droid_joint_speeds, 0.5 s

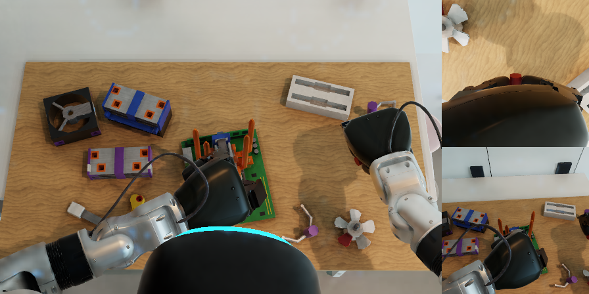R joints -33 -55 57 3 -36 23 6, 332 -186 53, 0 -2 -100, 84 54 -1, 12, tips -29 75 133, -27 94 125, -56 40 57. L joints -21 45 -58 -22 85 5 -2, 252 19 90, 51 -5 -86, 20 -96 18, 15, tips 0 72 130, 3 94 132, 43 42 57. Camera 0 0 859, 38 4 -92, 9 -100 -1

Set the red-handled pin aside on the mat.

[-0.10, -0.28, 0.12, 0.46, -0.11, -1.13, -0.58, 1.00, 0.000, 0.000, 0.000, 0.000, 0.000, 0.000, 0.000, 0.000, 0.000, 0.00, 0.00, 0.00, 0.00, 0.00, 0.00, 0.00, 0.78, 0.000, 0.000, 0.000, 0.000, 0.000, 0.000, 0.000, 0.000, 0.000]
